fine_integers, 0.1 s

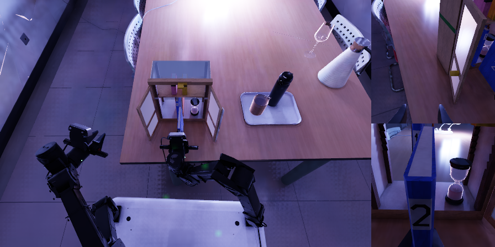R 342 18 119, 100 -2 -9, -1 -100 2, 14. L 239 308 293, 89 -29 -34, -32 -95 -1, 27. Camera -100 -38 962, 51 3 -86, 3 -100 -2
34162,1762,11943,23006,58,21024,1417,23916,30782,29326,24029,-3978,16935,2734

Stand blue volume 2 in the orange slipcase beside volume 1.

35084,1679,12627,22940,-328,21310,0,23915,30783,29318,24038,-3982,16942,2842
